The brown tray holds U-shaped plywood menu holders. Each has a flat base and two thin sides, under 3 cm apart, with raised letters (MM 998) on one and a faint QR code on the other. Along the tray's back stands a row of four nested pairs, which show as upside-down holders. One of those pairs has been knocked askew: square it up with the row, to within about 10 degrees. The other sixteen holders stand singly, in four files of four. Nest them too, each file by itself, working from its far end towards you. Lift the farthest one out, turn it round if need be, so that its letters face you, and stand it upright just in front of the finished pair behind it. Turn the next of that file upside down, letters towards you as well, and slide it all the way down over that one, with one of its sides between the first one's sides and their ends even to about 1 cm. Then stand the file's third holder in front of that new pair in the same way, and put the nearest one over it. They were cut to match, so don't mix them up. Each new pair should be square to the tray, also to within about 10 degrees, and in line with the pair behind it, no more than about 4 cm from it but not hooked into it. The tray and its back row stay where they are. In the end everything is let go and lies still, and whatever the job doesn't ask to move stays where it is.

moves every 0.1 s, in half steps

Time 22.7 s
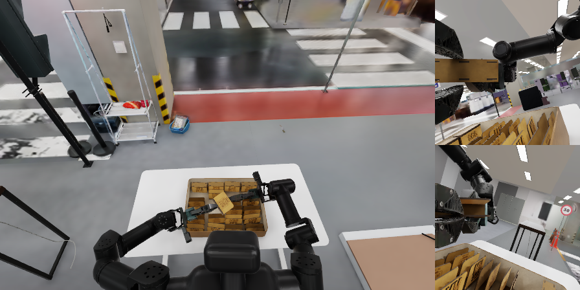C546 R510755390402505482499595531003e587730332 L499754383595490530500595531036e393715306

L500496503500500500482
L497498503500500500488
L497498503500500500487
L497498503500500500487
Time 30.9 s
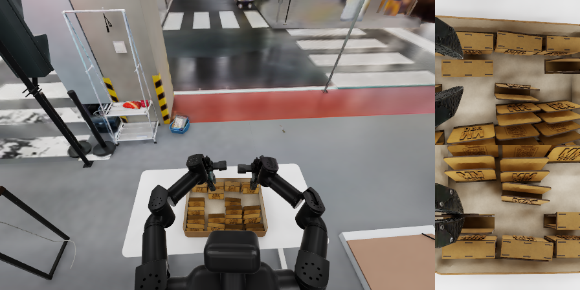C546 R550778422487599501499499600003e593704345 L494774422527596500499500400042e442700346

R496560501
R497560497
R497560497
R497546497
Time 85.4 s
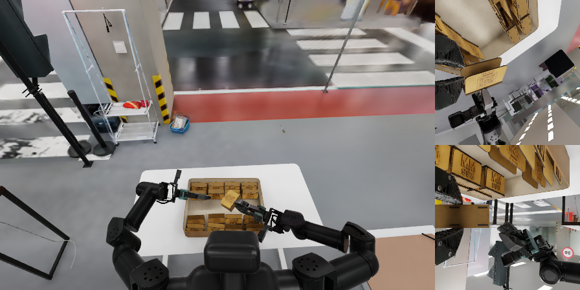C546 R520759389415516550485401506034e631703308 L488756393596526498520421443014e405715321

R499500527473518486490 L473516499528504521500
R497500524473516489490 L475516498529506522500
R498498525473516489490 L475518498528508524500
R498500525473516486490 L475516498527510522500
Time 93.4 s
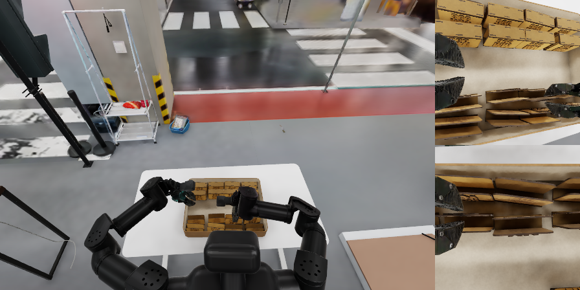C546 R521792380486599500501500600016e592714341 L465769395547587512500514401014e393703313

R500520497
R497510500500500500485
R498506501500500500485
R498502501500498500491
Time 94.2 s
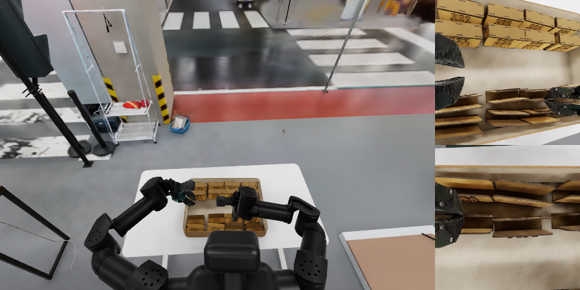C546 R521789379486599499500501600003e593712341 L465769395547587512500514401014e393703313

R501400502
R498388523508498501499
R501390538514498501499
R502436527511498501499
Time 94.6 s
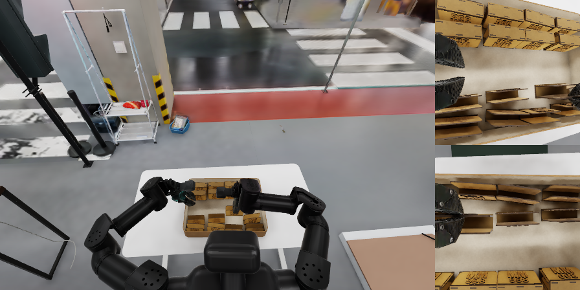C546 R521769383486599504499496600003e594702345 L465769395547587512500514401014e393703313

R499478511
hold
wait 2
R502504527497500500499
R504506557
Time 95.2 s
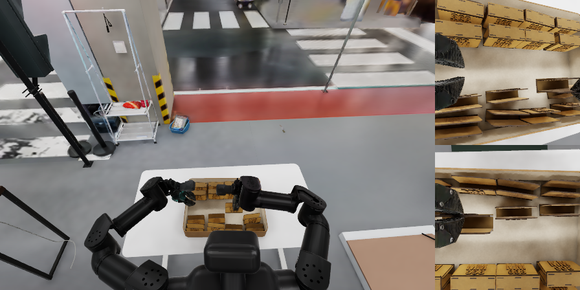C546 R521768387486599504499495600003e593700346 L465769395547587512500514401014e393703314

R504506570494502500499
R501508567494502500499
R501512567496502498499 L527502488498500501500
R503514563494500500499 L554506478497500503500
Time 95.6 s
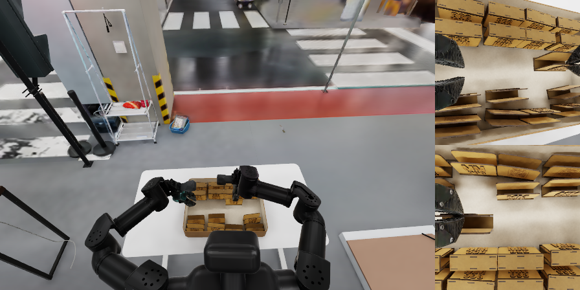C546 R521771401486599500499499600003e588698348 L468770394546588512501513401014e394703314

R501532551 L574508469496504501500
R501550538 L569508470496504501500
R498564520 L566510473496502501500
R500568513 L569512473496502501500
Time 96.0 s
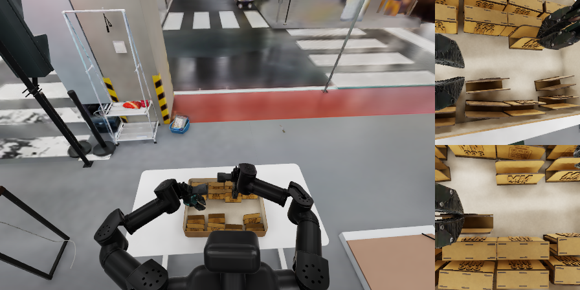C546 R521780408486599500499500600003e583702349 L481772388545589509499510401014e399706320

R501570504 L568514472495504504500
R500572497 L566516470494504502500
R499554496 L566516473e541530523
R499534496 L565520471496502501500e544534521
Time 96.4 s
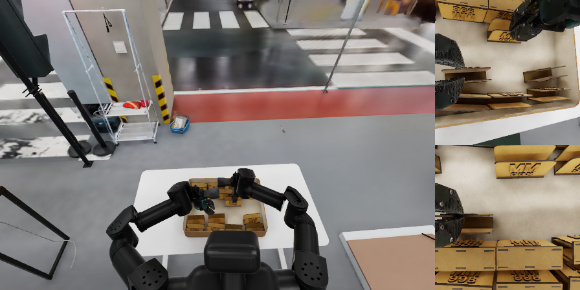C546 R521792408486599500499500600003e581707347 L494775383543590505498507400014e406710325

R500512500500500500514 L568520469
R500502500500500500511 L566518473496502501500
R498498501500500500508 L565520471494502502500
R498496501 L563520473
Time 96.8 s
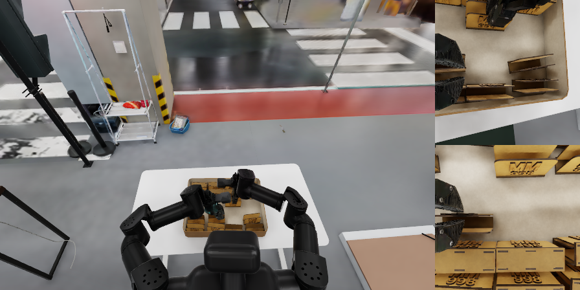C546 R521793408486599499499500600011e580708347 L508779377543590502496504400014e416715330

L538512483
R500488500 L533512483497502503500
R500480500 L535512486
R501478502 L541512484498502501500
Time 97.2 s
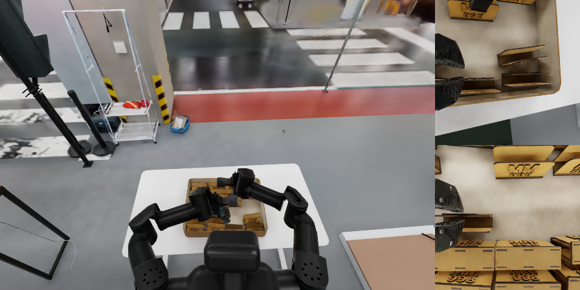C546 R521791408486599500499500600011e580707348 L515781374541591501495503400014e422717332

R501486502 L522508492
R500482500 L516508491
R502478499 L518508493498500501500
R501476502 L519506492
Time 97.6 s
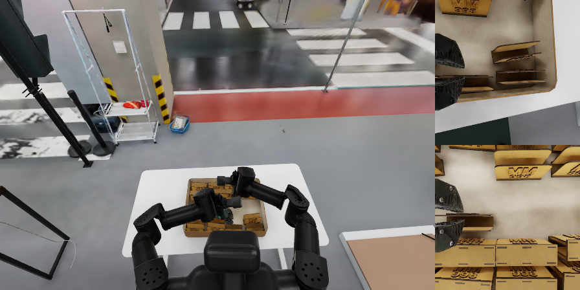C546 R521787409486599500499500600011e581705348 L519783372541591500495502400014e426718333

R501480502 L515506493
R500484500 L512506495498500501500
R502486499 L510506494
R502484499 L510504494
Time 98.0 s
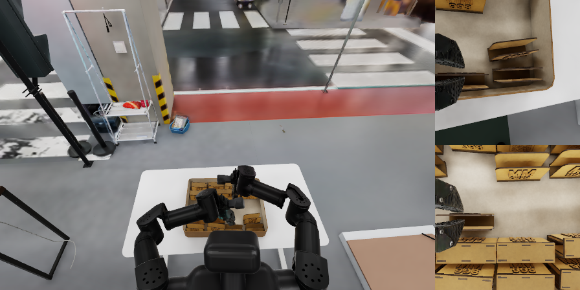C546 R521784409486599500499500600011e582704348 L521783371540591499495501400014e428719334

R500484500 L512504495
R499490498 L510504497
R500494497 L503504497
R502498499
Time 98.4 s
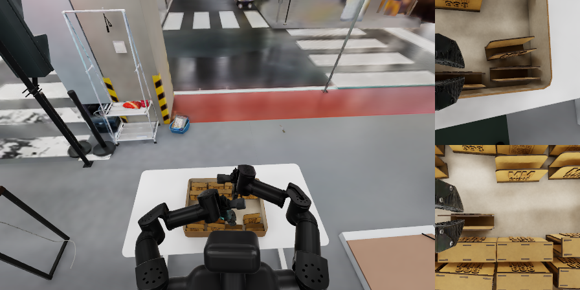C546 R521783409486599500499500600011e582703349 L523784371541591499495501400014e429719334

hold
hold
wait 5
R518480487502492506538 L500510500
R537462476504482515538 L499522498
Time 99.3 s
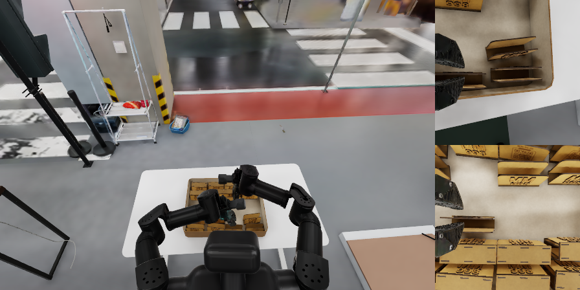C546 R523780407483598500494499600028e588702347 L523785371540591499495501400014e429720334

R551456473506482516530 L497526497497500500500
R551458470507480518513 L496528498
R547458468507476520500 L496530501
R540470479504484515500 L499524498
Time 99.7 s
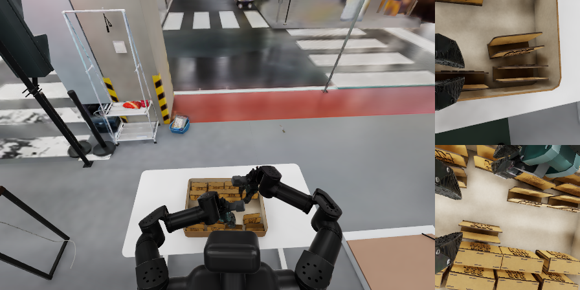C546 R533771401470595501480493598049e608700338 L522791371540591498495500400014e429722333

R537472479509482516500 L500518500
R536466472511474522500 L501514502
R549468477514476522500 L500510500500500500486
R540470479515476524500 L502504499500500500486
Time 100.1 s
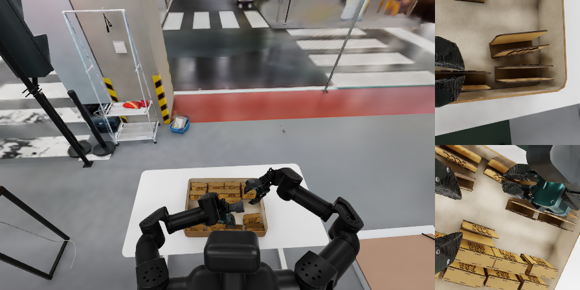C546 R539763396454589502463479591049e621698327 L522793371540592498495500400005e430723332

R530478480515476524500 L502500499500500500492
R528482487517478523500 L502498499
R524488488517478523500 L500482500
R519492492518478521500 L500466500
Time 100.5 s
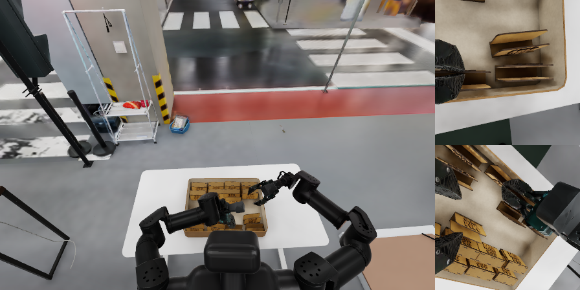C546 R544758393439579503453460579049e627698318 L522792370540592498495500400002e430722333

R515496496518480521500 L503444503
R512498498519480523500 L503432503
R509504498522480523500 L504426505
R504506499522482523500 L503426503
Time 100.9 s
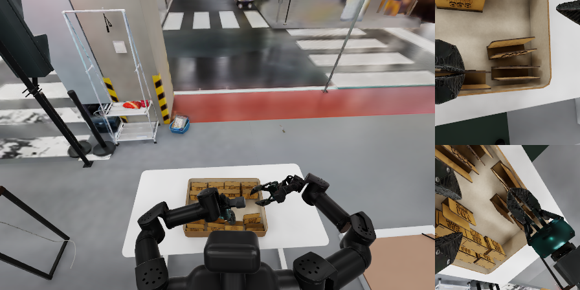C546 R545757392427568504450442565049e627700317 L522781370540592498496499400002e429718335

R502508499512490511500 L504426502497494490498
R501508502 L505426503494486484498
R496500501e496512498 L498436504488480479498
R494500500e497512497 L501440504485478476498
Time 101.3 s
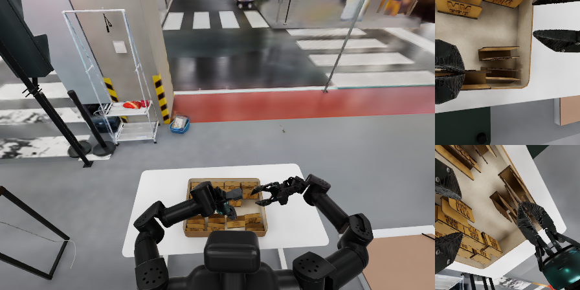C546 R546757393423564504450436559049e626703317 L522765371550586497506493400002e427718334

R496504498 L492460512484474474498
R497504497 L489474515482476473498
R497502500511492509500 L482490515479476476498e479532466
R497500500522484520500 L483492520479476476498e481528469
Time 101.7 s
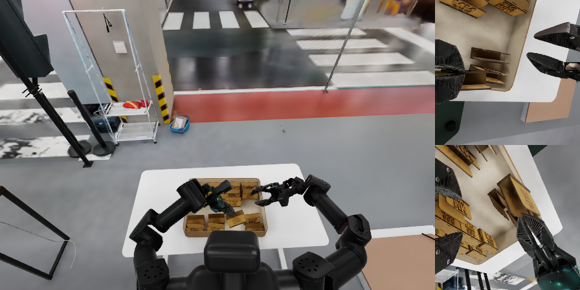C546 R545757392420559504451430552049e625705318 L520761373566575496520477405002e424725328

R501504502525486523500 L475492526479478476498
R503504503525486523500 L472492529477480475498
R483502480525486523500 L467490533477480475498
R461502463527490522500 L466488537477480475498
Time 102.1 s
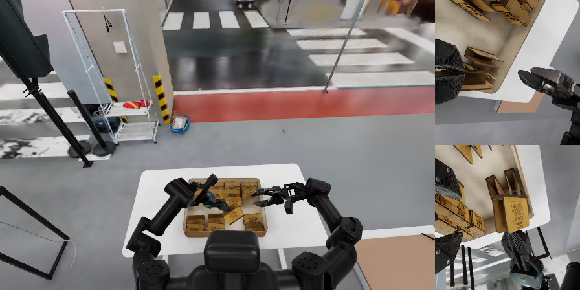C546 R544757391411545505459416535049e620710321 L515759378577564495527460412002e422730323

R451502455527490522500 L469490534475482477498
R455500459524490519500 L474492528476486478498
R468500475517494514500 L486492517484490484498e487494498
R473498484520494517500 L486492517483490483498e487494498
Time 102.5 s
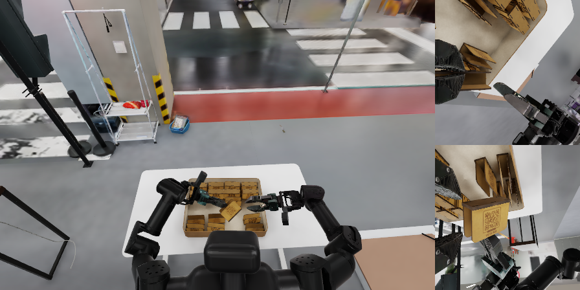C546 R534756383405530505471405514049e619718315 L510758384587549494528441424002e421731321

R473500489527494519500 L481492521478488480498
R482500494516496513500 L486496514484490487498
R487498498517498514500e499510490 L492494509483492483498
R487496500528498521500e500512484 L490490513475492477498
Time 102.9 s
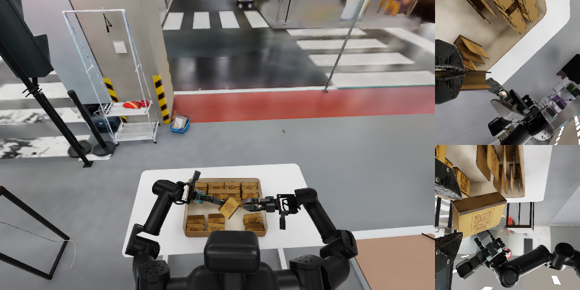C546 R530755382401516506484401497049e617723314 L507757387593537494525428436002e421731321

R485506492531496518500 L486496514471490478498e500494506
R486502496530498520500 L490492513472490476498e501492507
R492502496517500514500 L491496511484494487498
R493504498519502513500 L494496508483496486498
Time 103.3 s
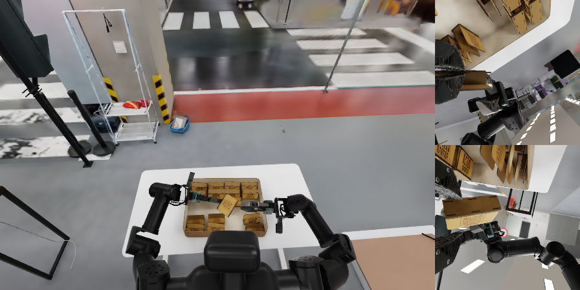C546 R527755381400502506496402479049e616727311 L505756389597523494517415450002e422730322

R491500502528502521500 L496488508475496477498
R487504498516500513500 L492496512469494476498
R485506497 L492496512471496478498
R494500502 L495496507484498487498
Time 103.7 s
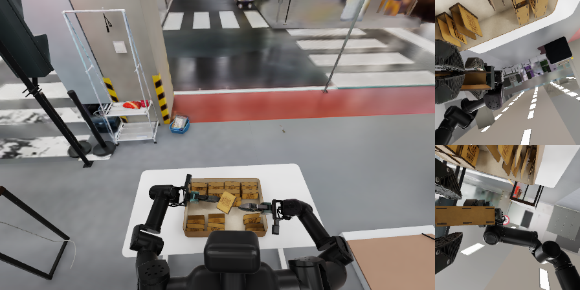C546 R525755381400495505503405469049e614730309 L504756390600507494504405468002e425729325

hold
L501494502e494492505
L501494502e494492505
hold
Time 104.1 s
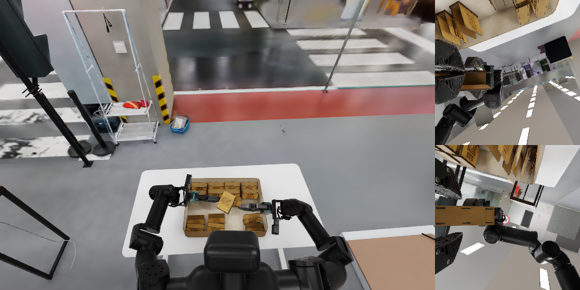C546 R525755381400495506503405469049e614730309 L504755390600506494504405469002e424728325

hold
hold
hold
hold
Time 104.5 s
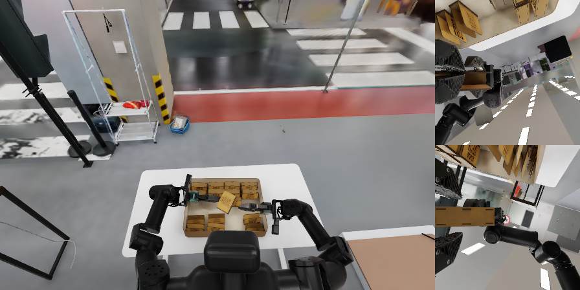C546 R525755381400495506503405469049e614730309 L504755390600506494503405469002e424728325

hold
hold
R474500503
R448500507
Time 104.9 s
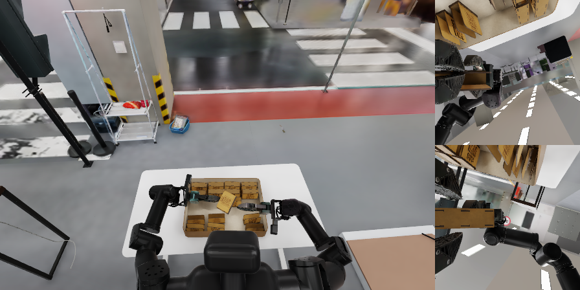C546 R522756382400495507503405470049e613731310 L504755390600506494503405469002e424728325

R451494504
R466494503
R481498503501500502495
R489498499501500502495
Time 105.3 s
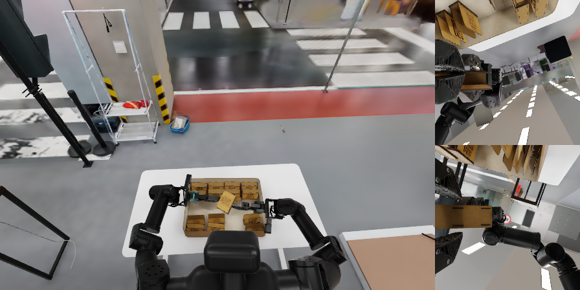C546 R515755382400494506504405469048e610733311 L504755390600506494504405469002e424728325

R496502498500500500473 Le493490504
R499502498500500500475 Le493490504
R500502500500500500481 L497504500
R500502500500500500488
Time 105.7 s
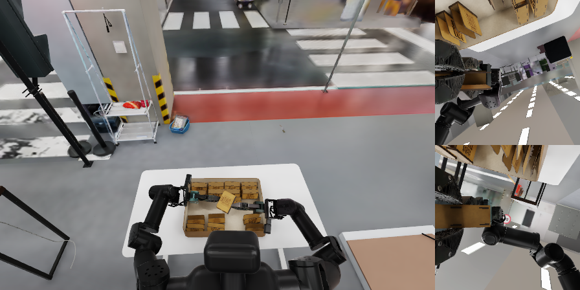C546 R515755382400494506504405469034e609733311 L504755391600506494504405469002e423727326

R500500500500500500488
R500500500500500500488
L500500500499500498514
L500500500499500498507
